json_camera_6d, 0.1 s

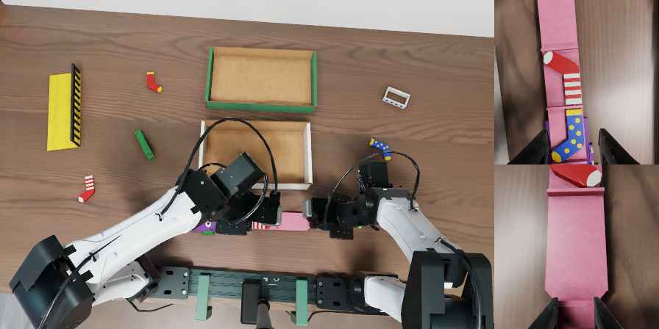R 165 138 895, -62 24 75, 3 -95 32, 22. L 1 118 810, 35 33 87, -10 94 -32, 33. Camera 925, 1 -31 -95
{"right": {"position": [0.165, 0.138, 0.895], "rotation": [-0.785, -0.223, -0.578, 0.030, -0.946, 0.324], "gripper": 0.022}, "left": {"position": [0.001, 0.118, 0.810], "rotation": [0.930, -0.026, -0.366, -0.098, 0.943, -0.317], "gripper": 0.033}}

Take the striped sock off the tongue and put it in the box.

{"right": {"position": [0.165, 0.138, 0.895], "rotation": [-0.785, -0.225, -0.577, 0.032, -0.945, 0.325], "gripper": 0.000}, "left": {"position": [0.015, 0.126, 0.833], "rotation": [0.944, -0.041, -0.326, -0.069, 0.945, -0.319], "gripper": 0.032}}
